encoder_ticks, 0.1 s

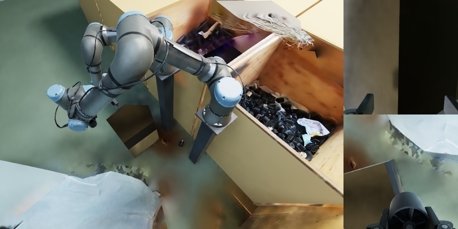R joints 59 -146 -76 -52 89 -107, -559 255 802, 4 -4 -100, -97 23 -5, 47. L joints 52 -185 -71 -55 119 -60, -340 502 434, 13 -74 -67, -11 66 -75, 88. Camera -449 -400 1674, 31 38 -87, 78 -63 0
2723,390,1183,1457,3066,826,47,2637,-61,1238,1423,3405,1367,88

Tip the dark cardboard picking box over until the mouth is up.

2774,495,1164,1365,3068,876,7,2637,-61,1238,1423,3405,1367,88
